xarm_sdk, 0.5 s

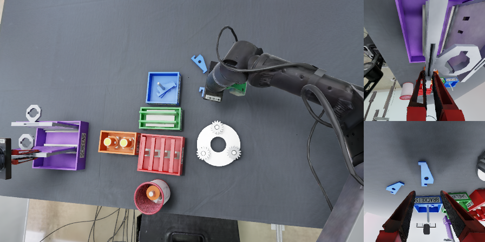R 483 -168 63, 6 33 -94, -98 18 0, 46. L 273 343 155, 12 -27 -96, 99 -1 12, 12. Camera 297 -210 676, 13 19 -97, 1 -98 -19
right.set_servo_cartesian([483.1, -168.5, 62.6, -179.9, 19.8, -100.4])
right.set_gripper_position(468)
left.set_servo_cartesian([273.1, 343.0, 155.4, 172.6, 15.5, 87.3])
left.set_gripper_position(120)

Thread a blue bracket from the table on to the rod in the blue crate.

right.set_servo_cartesian([483.0, -168.3, 62.6, -179.9, 19.8, -100.4])
right.set_gripper_position(483)
left.set_servo_cartesian([282.7, 341.5, 152.0, 177.5, 15.5, 88.7])
left.set_gripper_position(0)
